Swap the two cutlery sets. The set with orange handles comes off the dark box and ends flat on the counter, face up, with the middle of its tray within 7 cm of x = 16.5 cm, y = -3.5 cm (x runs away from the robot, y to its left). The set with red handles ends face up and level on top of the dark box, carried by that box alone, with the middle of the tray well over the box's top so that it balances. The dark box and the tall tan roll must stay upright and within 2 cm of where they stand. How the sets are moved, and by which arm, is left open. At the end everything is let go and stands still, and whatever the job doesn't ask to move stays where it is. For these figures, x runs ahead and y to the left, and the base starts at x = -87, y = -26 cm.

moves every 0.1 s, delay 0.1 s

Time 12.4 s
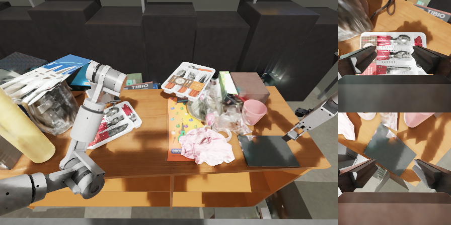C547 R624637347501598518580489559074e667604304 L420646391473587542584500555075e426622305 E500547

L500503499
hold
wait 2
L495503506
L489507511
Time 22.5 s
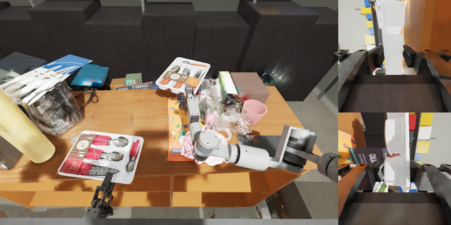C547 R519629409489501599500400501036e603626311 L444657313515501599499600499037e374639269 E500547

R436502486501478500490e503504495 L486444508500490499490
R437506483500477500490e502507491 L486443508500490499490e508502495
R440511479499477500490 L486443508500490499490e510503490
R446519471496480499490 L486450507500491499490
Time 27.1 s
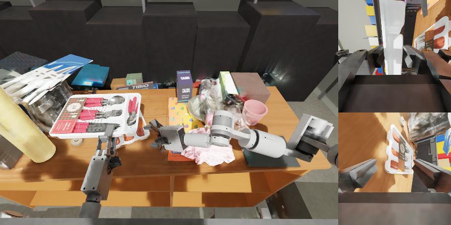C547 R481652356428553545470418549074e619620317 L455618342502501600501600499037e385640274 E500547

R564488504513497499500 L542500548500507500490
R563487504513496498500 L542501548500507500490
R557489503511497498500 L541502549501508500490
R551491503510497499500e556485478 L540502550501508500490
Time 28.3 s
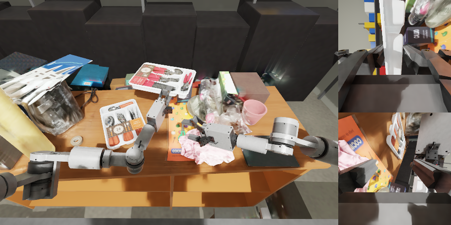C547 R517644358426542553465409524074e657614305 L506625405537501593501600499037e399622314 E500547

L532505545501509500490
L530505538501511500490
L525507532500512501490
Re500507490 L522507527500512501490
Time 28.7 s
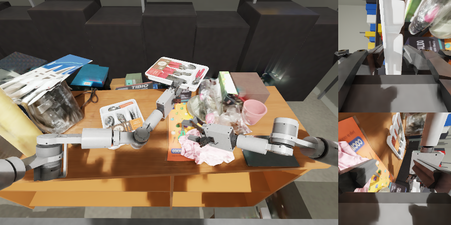C547 R516644358426542553465409524074e657614305 L518627419549501587502600498037e403614322 E500547

Re499508490 L517507522501510501490e507486511
L515505517501508501490e510487509
L510504511501505500490
L507500506501504501490
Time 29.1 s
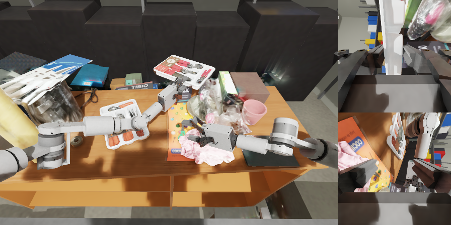C547 R516644358426542553465409524074e657616303 L524631428560500580501600498037e406607327 E500547

L503500503
Re500504493
Re500504494
hold
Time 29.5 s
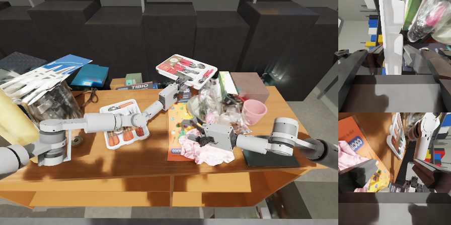C547 R516644358426542553465409524074e656617302 L526631429562501578500600499037e407605328 E500547

hold
hold
L498503497
L496506493
L495509493
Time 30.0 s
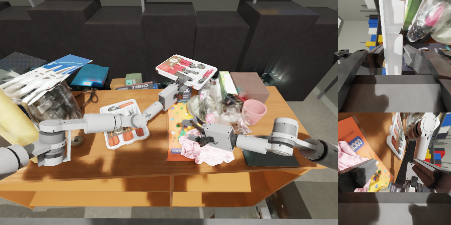C547 R516644358426542553465409524074e656617302 L526631428562500578501600499037e406606328 E500547

L495510494
L497510496
L498509498
L499507499
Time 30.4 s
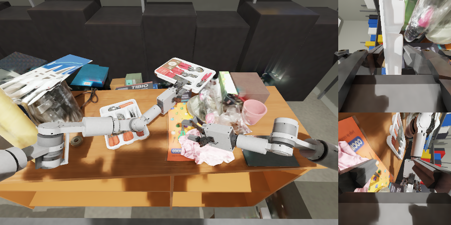C547 R516644358426542553465409524074e656617301 L524635426562501578501600499037e405608327 E500547

L499506499
L500503499
hold
hold
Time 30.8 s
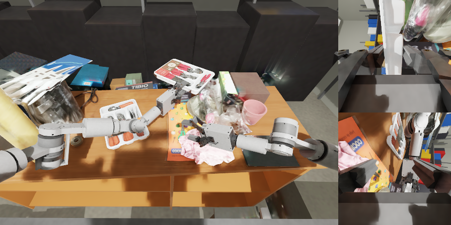C547 R516644358426542553465409524074e656617301 L523637426562501578501600499037e405608326 E500547

hold
L500502500
L500504501
L501505500
L501505500
L500503500
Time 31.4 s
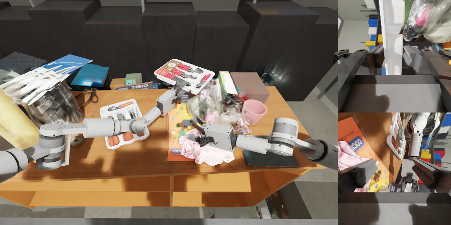C547 R516644358426542553465409524074e656617301 L523637426562499579501600500037e406608326 E500547

hold
hold
hold
L500502500500500500514
L501503500500500500514
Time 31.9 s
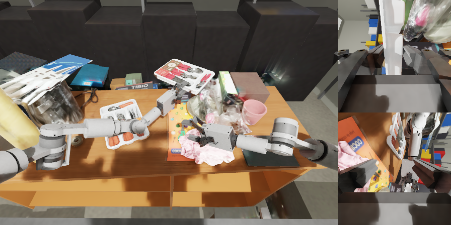C547 R516644358426542553465409524074e656617301 L523638426562499579502600500037e407608326 E500547

L500504500500500500537
L500504500500500499531
L498502498500500499519
L497500495499500500505
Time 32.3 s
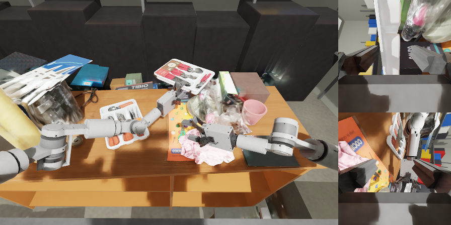C547 R516644358426542553465409524074e656617301 L524639426562499578501600501073e407609325 E500547

L492501490499496500500
L488501487499493499500
L482503478499490498500
L476502472499486498500
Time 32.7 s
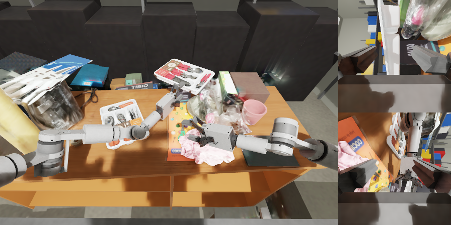C547 R516644358426542553465409524074e656617301 L520638422556499583499600501073e404613322 E500547

L474502468498486498500
L473499467498486498500
L473495468499489499500
L475491468499492499500
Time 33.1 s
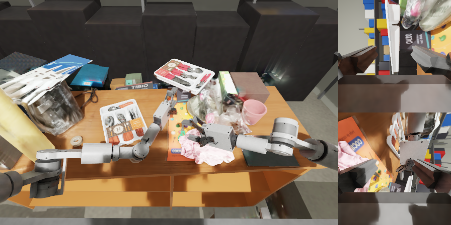C547 R516644358426542553465409524074e656617301 L508637407538499593500600501073e402624310 E500547

L481493478499494499500
L489497486499497498500
L495498494
L498500499
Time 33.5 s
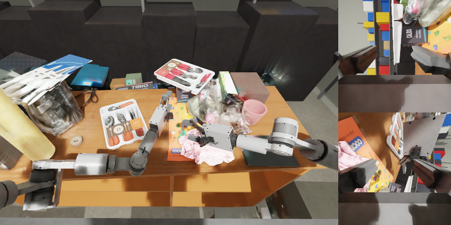C547 R516644358426542553465409524074e656617301 L502635400533500595501600500073e400627305 E500547

hold
hold
hold
hold
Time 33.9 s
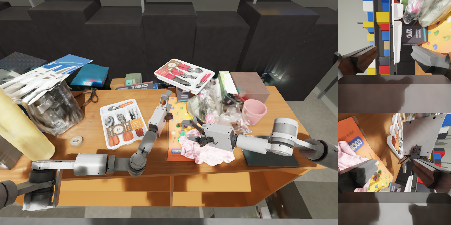C547 R516644358426542553465409524074e656617301 L502635401532500595501600500073e399628305 E500547

hold
hold
hold
hold
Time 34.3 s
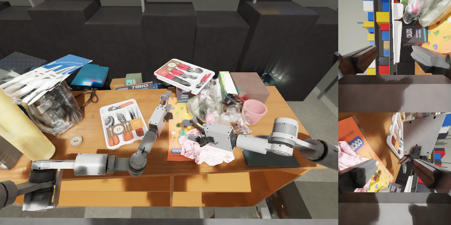C547 R516644358426542553465409524074e656617301 L502635401532500595501600500073e399628305 E500547

hold
hold
hold
hold
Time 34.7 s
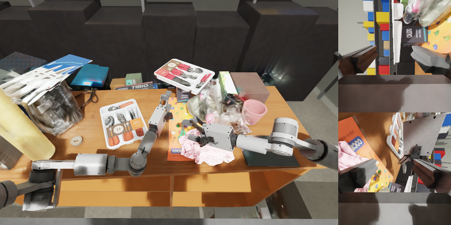C547 R516644358426542553465409524074e656617301 L502635401532500595501600500073e399628305 E500547

done
